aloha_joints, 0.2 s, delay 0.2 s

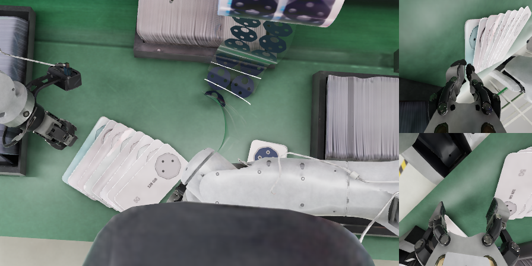R joints -27 -68 -11 -104 -52 -50 59, 182 11 36, -21 14 -97, 60 80 -2, 99. L joints 44 -35 -24 -80 -1 -16 -68, 317 280 39, -22 -42 -88, -40 -79 47, 0. Camera 185 3 1058, 16 1 -99, 6 -100 0
[0.774, -0.603, -0.417, -1.398, -0.010, -0.285, -1.192, 0.00, -0.467, -1.195, -0.199, -1.807, -0.901, -0.881, 1.036, 0.82]

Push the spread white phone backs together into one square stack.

[0.785, -0.657, -0.396, -1.329, 0.025, -0.314, -1.158, 0.00, -0.434, -1.236, -0.277, -1.718, -0.978, -0.854, 0.897, 0.82]
